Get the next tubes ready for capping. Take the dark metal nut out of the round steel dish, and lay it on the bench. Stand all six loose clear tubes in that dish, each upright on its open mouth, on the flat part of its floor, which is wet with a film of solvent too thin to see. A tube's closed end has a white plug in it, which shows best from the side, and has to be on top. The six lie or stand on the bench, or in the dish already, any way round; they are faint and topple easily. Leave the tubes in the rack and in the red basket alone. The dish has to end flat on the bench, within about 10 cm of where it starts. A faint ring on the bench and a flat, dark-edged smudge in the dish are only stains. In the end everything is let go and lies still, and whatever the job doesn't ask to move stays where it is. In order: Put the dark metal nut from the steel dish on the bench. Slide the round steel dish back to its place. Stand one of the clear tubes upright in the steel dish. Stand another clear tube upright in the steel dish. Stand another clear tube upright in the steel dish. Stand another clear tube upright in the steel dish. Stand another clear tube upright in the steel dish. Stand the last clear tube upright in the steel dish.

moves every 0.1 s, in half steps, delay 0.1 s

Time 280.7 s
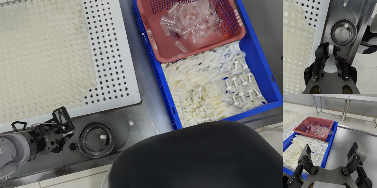C580 R603673317445524580582499557121e603698210 L442714257546585527548502412013e405584217

L589526443532506421490
L566522454522502439490
L540518470513500462490
L519508488506500481490
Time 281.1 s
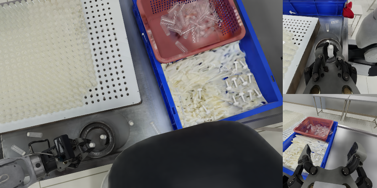C580 R603673317445524580582499557121e603698210 L461717247584540536539501408013e388615208

L506506493
hold
hold
hold
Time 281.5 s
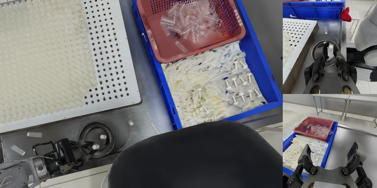C580 R603673317445524580582499557121e603698210 L463718246586535537539500408013e387621208

L502504502
L505508503500504500490
L509516504
L513522507500506500490
L511524505
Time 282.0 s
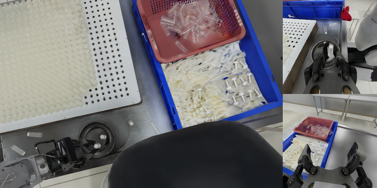C580 R603673317445524580582499557121e603698210 L464721246587535535537501407013e388623210

L507522504500504500490
L504516501
L502510502
L500504500
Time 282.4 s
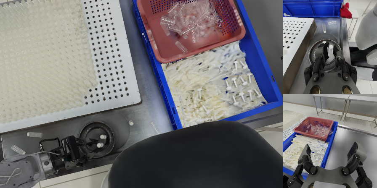C580 R603673317445524580582499557121e603698210 L466724247588535533535501406013e389626215

hold
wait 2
L500500502500500500514
L500500502500500500507
hold
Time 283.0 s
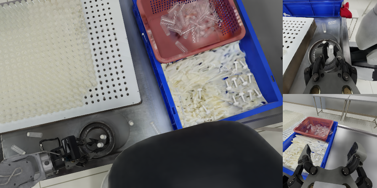C580 R603673317445524580582499557121e603698210 L466725247588535533535501406018e389626215

hold
hold
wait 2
L497494497
L491488496
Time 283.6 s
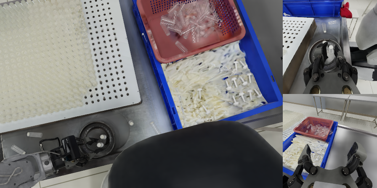C580 R603673317445524580582499557121e603698210 L465724247588535533535501406020e389626215

L483474494500500502500
L477462495499500504500
L488460518492506525507
L499460539486512544507
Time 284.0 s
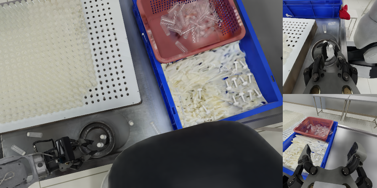C580 R603673317445524580582499557121e603698210 L462720246586540531534499406021e389618212

L521452570485520566500
L534458586481526584500
L550458577482512580500
L555466564485494575500
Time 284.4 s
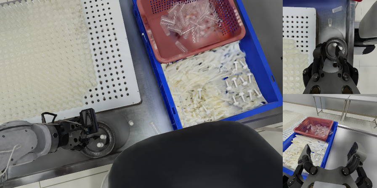C580 R603673317445524580582499557121e603698210 L465714260557581514526499404026e403593223

L559482528479462555500
L564488515482434541500
L563498494476418533500
L570500489473412527500
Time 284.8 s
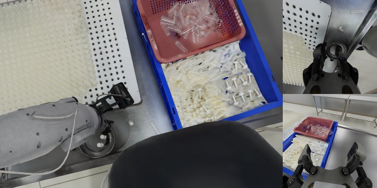C580 R603673317445524580582499557121e603698210 L473711268521597514553500415026e424581235

L574504490468406521500
L576506491466406515500
L577520493470410505500e526572557
L577534493473408500500e517580553
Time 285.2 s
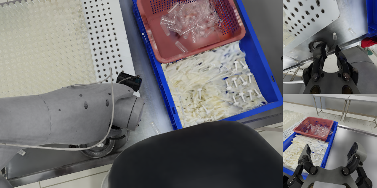C580 R603673317445524580582499557121e603698210 L487712266499600496598500478026e438589249

L578546489477410495500
L574552490483416494500
L552542487487440495500e534530520
L535528490491462496500e543500510
